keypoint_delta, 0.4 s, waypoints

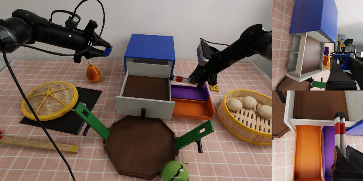R 219 375 484, -55 81 21, 15 -15 98, 16. L -101 260 493, 76 49 42, 53 -85 4, 28. Camera 510, 1 67 74, 100 -1 0

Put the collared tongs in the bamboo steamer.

R489497471459463507458467493 L557504487506503478512494483
